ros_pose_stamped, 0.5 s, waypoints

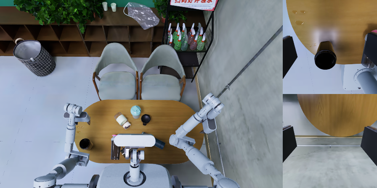R 392 -417 453, 0 -2 -100, 100 0 0, 88. L 447 423 294, 0 0 -100, 1 -100 0, 88. Camera 65 -22 1526, 46 0 -89, 1 -100 0
right_pose: {position: {x: 0.3921, y: -0.4174, z: 0.4532}, orientation: {x: 0.706, y: 0.708, z: -0.007, w: 0.009}}
right_gripper: {position: 0.0877}
left_pose: {position: {x: 0.4472, y: 0.4231, z: 0.2942}, orientation: {x: -1.000, y: -0.007, z: -0.001, w: 0.001}}
left_gripper: {position: 0.0877}

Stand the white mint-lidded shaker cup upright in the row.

right_pose: {position: {x: 0.4621, y: -0.3691, z: 0.4132}, orientation: {x: 0.586, y: 0.807, z: -0.043, w: 0.052}}
